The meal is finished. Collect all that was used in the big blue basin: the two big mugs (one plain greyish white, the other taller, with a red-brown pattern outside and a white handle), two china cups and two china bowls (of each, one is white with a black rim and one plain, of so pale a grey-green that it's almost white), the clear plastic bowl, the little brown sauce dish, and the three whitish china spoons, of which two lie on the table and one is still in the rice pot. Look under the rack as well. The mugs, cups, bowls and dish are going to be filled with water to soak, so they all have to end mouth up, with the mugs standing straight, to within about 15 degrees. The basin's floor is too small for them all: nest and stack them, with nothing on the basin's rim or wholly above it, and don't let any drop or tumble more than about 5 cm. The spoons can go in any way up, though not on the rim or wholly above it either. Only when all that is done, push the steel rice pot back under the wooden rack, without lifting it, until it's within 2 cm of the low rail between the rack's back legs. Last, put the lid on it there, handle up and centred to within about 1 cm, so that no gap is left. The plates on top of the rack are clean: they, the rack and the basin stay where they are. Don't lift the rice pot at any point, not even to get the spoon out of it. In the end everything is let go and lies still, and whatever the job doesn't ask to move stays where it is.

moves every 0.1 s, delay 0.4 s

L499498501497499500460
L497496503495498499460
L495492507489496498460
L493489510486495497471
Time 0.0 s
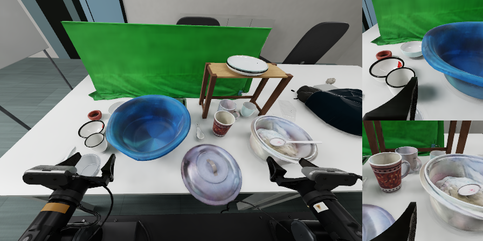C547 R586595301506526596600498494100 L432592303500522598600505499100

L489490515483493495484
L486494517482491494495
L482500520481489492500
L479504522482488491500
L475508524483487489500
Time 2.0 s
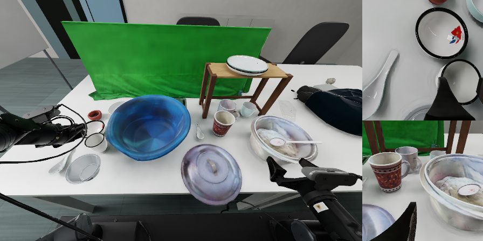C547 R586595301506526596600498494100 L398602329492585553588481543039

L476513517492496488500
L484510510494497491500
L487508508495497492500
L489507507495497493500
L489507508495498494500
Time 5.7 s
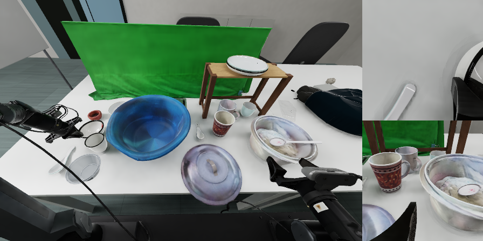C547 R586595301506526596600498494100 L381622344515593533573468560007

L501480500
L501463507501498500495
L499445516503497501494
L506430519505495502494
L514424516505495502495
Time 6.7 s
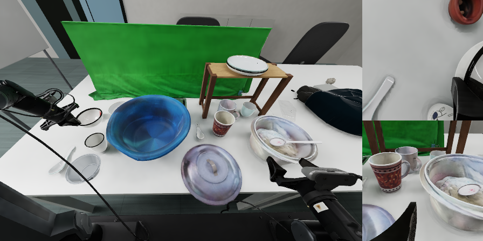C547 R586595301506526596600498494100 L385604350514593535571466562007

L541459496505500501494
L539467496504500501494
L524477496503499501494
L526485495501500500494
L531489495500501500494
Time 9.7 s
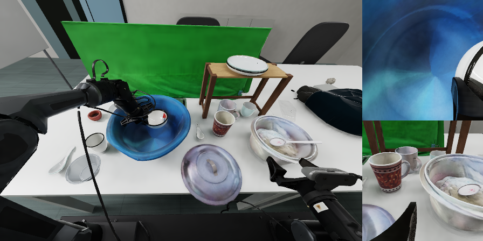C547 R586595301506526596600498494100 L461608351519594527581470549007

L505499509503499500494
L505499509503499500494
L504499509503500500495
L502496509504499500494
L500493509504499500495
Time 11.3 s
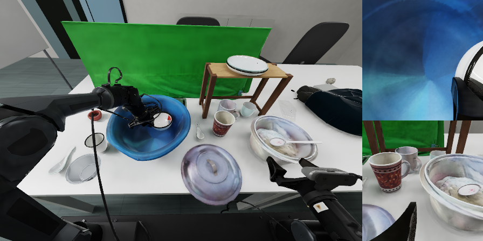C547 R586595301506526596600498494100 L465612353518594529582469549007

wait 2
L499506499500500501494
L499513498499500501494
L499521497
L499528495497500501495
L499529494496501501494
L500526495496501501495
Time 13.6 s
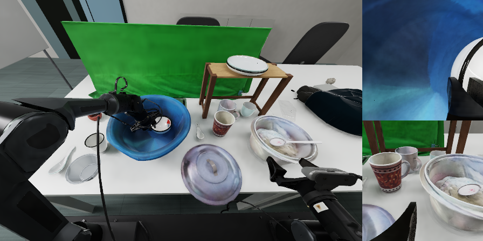C547 R586595301506526596600498494100 L465620354517594530582469549017

L461451461500489494500
L459456454499487493500
L459458452499486492500
L464468456500488493500
L468477460500489493500
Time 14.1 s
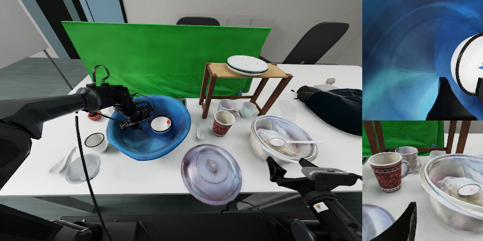C547 R586595301506526596600498494100 L457606348517593531579468553037

L472483463500490494500
L481489473500493496500
L481497472500493496500
L479504470501492495500
L475508465501491494500
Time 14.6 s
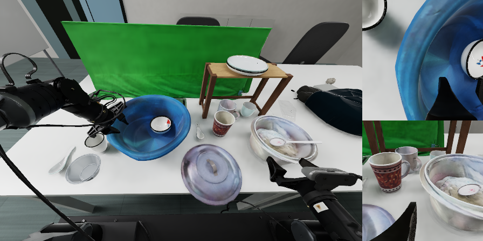C547 R586595301506526596600498494100 L440592330520591536563460566038

L482506473501493495500
L483509474501493496500
L482512472502492496500
L478515468502491496500
L484511476502493496500
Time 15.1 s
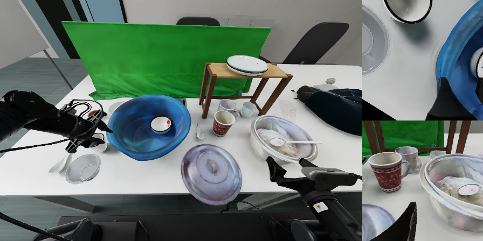C547 R586595301506526596600498494100 L430593319520589540552456573038

L485511476502493496500
L484513474503492496500
L481516469503491496500
L487512476502493497500
L487512477503493497500
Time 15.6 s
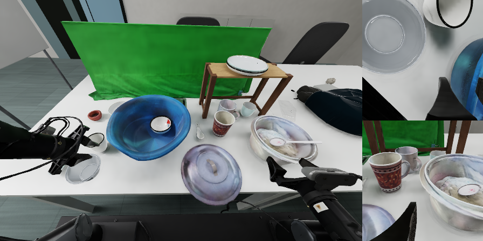C547 R586595301506526596600498494100 L422598310518588544542453578038

L485514475503492496500
L484516473504491496500
L490512480503494497500
L492511485503495497500
L493511488503496497500
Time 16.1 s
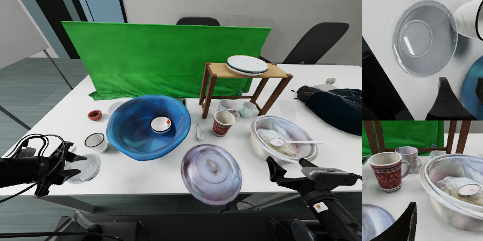C547 R586595301506526596600498494100 L414604299514586549529450581038

L494512489503496496500
L496510492503496496500
L497508494503497497500
L497506496503497497500
L497505496503497498500
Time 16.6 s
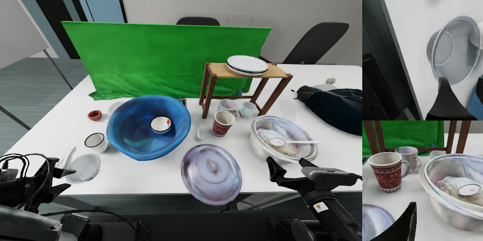C547 R586595301506526596600498494100 L407610291509585552520447582038

L496505497503497498500
L496505497503497498500
L497505497502497498500
L499503498502498498500
hold
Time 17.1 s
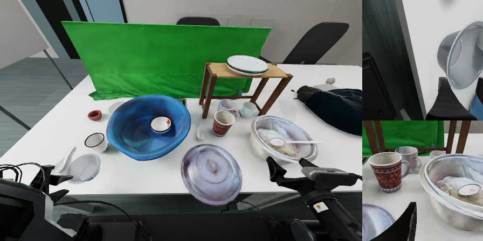C547 R586595301506526596600498494100 L405613288509584554516445582038

hold
L502500502
L502499502
L502499502
L502499502
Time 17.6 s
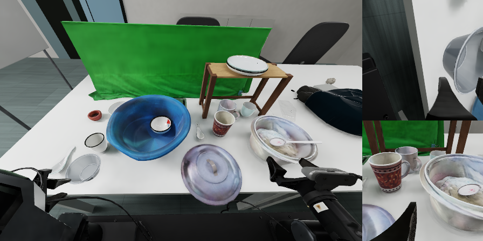C547 R586595301506526596600498494100 L404615286508583555513444582038

L502500501
L502500501
hold
hold
hold
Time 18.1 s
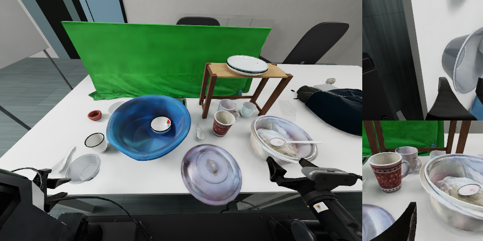C547 R586595301506526596600498494100 L404615286508582556512443581038

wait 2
L500508508
L500516515
L499521518
L497523517
L496518512
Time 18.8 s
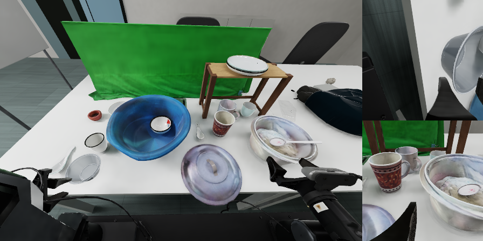C547 R586595301506526596600498494100 L405615287510582557512442581038

L497514508
L497508504
L497504502
L497502500
L498501499
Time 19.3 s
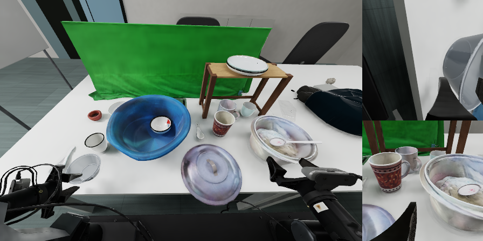C547 R586595301506526596600498494100 L406623293512581557510442581038

L498501499499500501462
L498501499499500501462
L498501499499500501477
L498501499
hold
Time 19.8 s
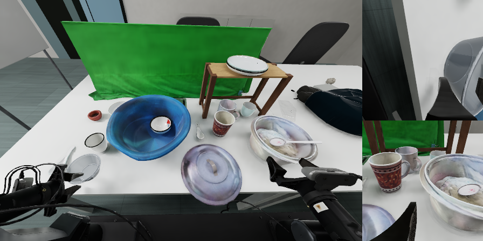C547 R586595301506526596600498494100 L405624294511581557510442581024

hold
L500490500
L499481500
L501465493500499501496
L504453486500499502496
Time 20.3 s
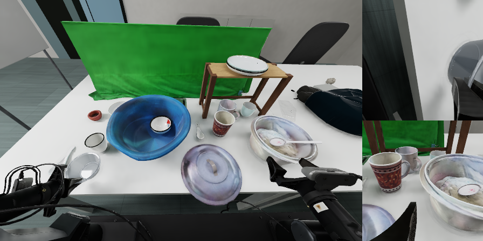C547 R586595301506526596600498494100 L405624294510582557510443581005

L509445492499498503496
L512442501499498503496
L515441517
L516440527501499502496
L520442533503501500496
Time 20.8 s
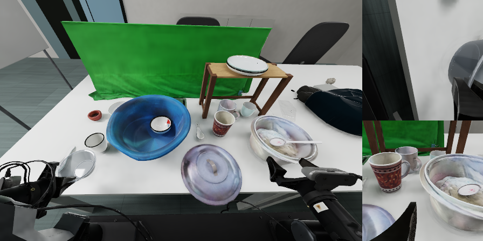C547 R586595301506526596600498494100 L405612291507582556512443582005

L522443535504503499496
L526455533503506498496
L528467531502507498496
L528476529501507498496
L527485530501507499496
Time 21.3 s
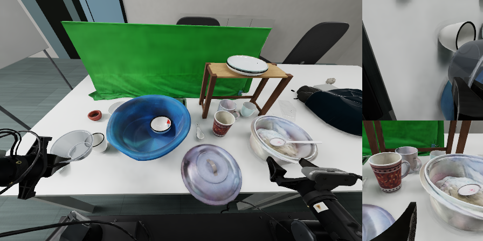C547 R586595301506526596600498494100 L412589302507582557514442580005

L526490532501507500496
L527493533502508500496
L517494524502505501496
L517498523502505501496
L521502526502506501496
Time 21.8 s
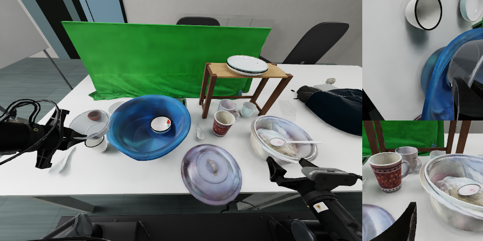C547 R586595301506526596600498494100 L424580313517581557522441578005

L526504531502507501496
L517500524502504501496
L516504524502504501496
L519507525503505501496
L525511529503506501496
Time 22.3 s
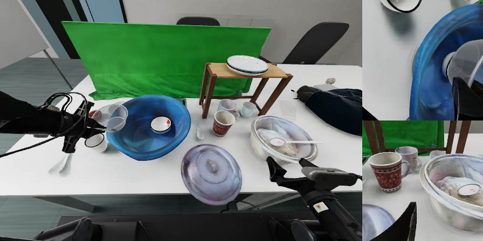C547 R586595301506526596600498494100 L435582322525581553531442575005

L517506523503504501496
L517507523503504501496
L520509526503504501496
L526513530503506501496
L518506523503503500496
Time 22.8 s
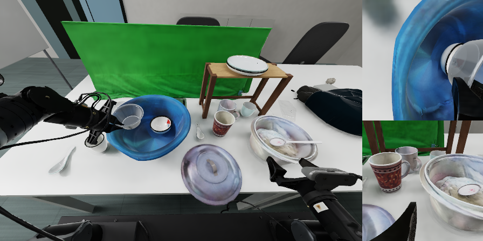C547 R586595301506526596600498494100 L444588331529582549538443573005

L518506523503503500496
L521508525503504499496
L525510528503505499496
L520507523503504499496
L517503521504503500496
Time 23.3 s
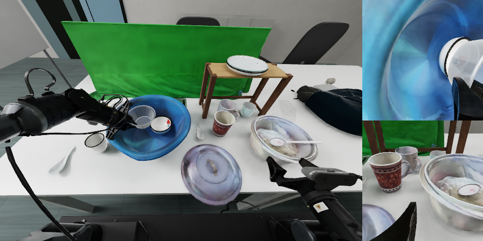C547 R586595301506526596600498494100 L453596339532583545544445570005

L514502519504503500496
L513501518504503500496
L511500516504502500496
L510498514504502499496
L508497513504501499496
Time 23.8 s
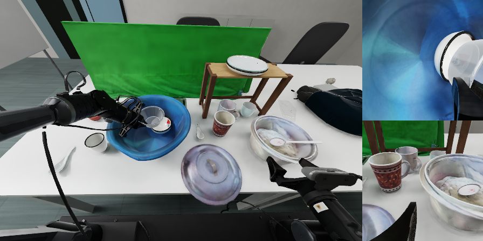C547 R586595301506526596600498494100 L461602346535583543549445568005

L507496512503501499496
L507496512503501499496
L507496512503501500496
L506496511503501500496
L504494510504500499496
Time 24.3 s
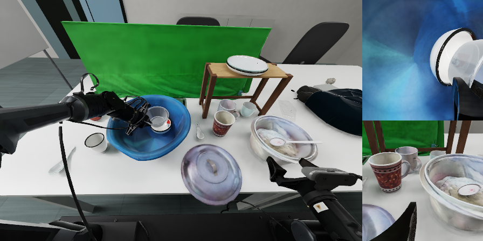C547 R586595301506526596600498494100 L465605349536583542551445566005

L502493508504500499496
L501492507504500499496
L500493506
L500493506
L500493506
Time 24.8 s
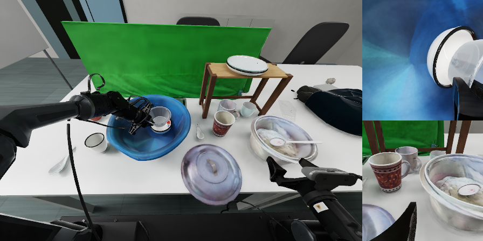C547 R586595301506526596600498494100 L467606351537583541552445565005

L500494505
L499495504
L499497502
L500497501
L500498501
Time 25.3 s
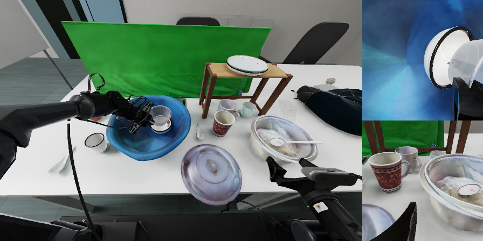C547 R586595301506526596600498494100 L467606351537582543552443564005

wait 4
L500506498497500500496
L501513497495500499496
L501521497495500499496
L502529496495500499496
L501528496496500500496
L500527495497500501496
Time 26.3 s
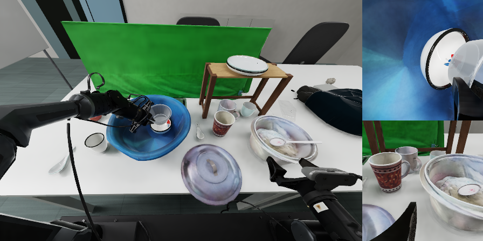C547 R586595301506526596600498494100 L467605352537582544551443564005

L499522495
L499518495
L499514495
L499511495
L499510494497501500514
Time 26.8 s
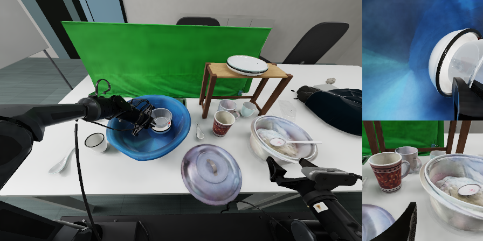C547 R586595301506526596600498494100 L468612353538582542550444566005

L499510494497501500511
L500510494497501500507
L500509494
L500505496
L500502498
